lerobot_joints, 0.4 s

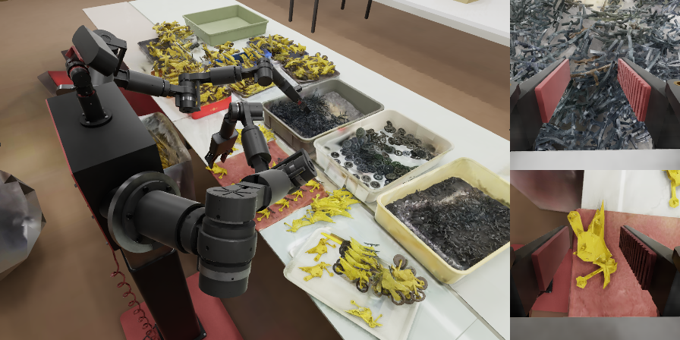R joints -26 103 51 -58 49 77 -25, 314 218 49, -3 41 -91, 100 8 1, 52. L joints 24 83 -73 -42 -15 61 -30, 836 284 97, 64 -7 -76, -11 -99 0, 50. Camera -104 -704 956, 40 61 -69, 84 -55 1
{"right_j1.pos": -25.8, "right_j2.pos": 103.0, "right_j3.pos": 50.5, "right_j4.pos": -58.3, "right_j5.pos": 48.7, "right_j6.pos": 77.2, "right_j7.pos": -24.6, "right_grip.pos": 60, "left_j1.pos": 24.3, "left_j2.pos": 82.9, "left_j3.pos": -73.2, "left_j4.pos": -42.2, "left_j5.pos": -14.5, "left_j6.pos": 61.2, "left_j7.pos": -29.8, "left_grip.pos": 58}

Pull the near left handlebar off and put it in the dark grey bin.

{"right_j1.pos": -26.5, "right_j2.pos": 103.5, "right_j3.pos": 50.1, "right_j4.pos": -57.3, "right_j5.pos": 48.2, "right_j6.pos": 75.9, "right_j7.pos": -25.0, "right_grip.pos": 62, "left_j1.pos": 24.4, "left_j2.pos": 82.8, "left_j3.pos": -73.2, "left_j4.pos": -42.3, "left_j5.pos": -14.5, "left_j6.pos": 61.3, "left_j7.pos": -29.9, "left_grip.pos": 70}
